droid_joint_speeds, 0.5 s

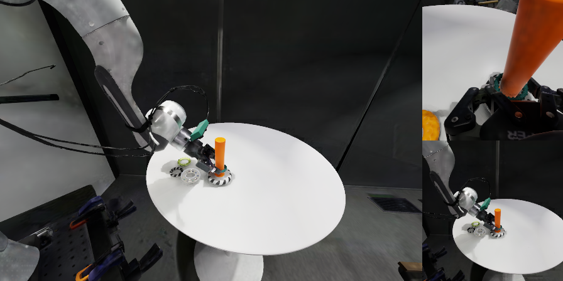R joints 4 31 -2 -123 -101 138 -32, 606 -107 62, 45 -67 -59, -82 -58 3, 65. Camera 251 -420 454, 60 63 -49, 72 -70 -1

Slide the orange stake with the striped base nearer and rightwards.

[-0.02, -0.01, -0.04, -0.09, -0.15, 0.02, 0.13, 0.71]
